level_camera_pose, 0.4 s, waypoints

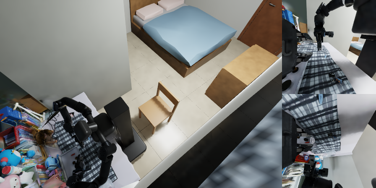R -666 1714 330, 43 59 -69, 19 -80 -57, 27. L -648 1669 211, -17 31 94, 21 94 -27, 43. Camera 1846, 0 86 51, 100 0 0
R333928333543559431519420443027 L338917303483531594521594473043

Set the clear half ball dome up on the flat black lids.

R331924322549550428451448430017
